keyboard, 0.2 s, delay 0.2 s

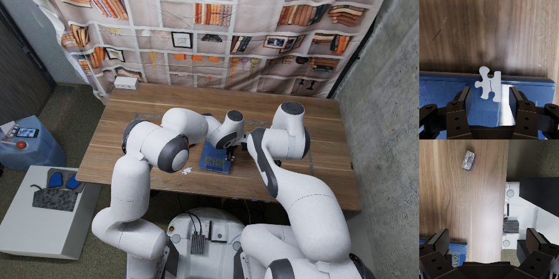R 262 913 479, 2 100 -3, -6 -3 -100, 85. L 115 1159 642, 0 100 -2, -14 -2 -99, 42. Camera 1219, 1 84 54, 100 -1 0

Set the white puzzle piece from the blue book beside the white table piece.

L> x1
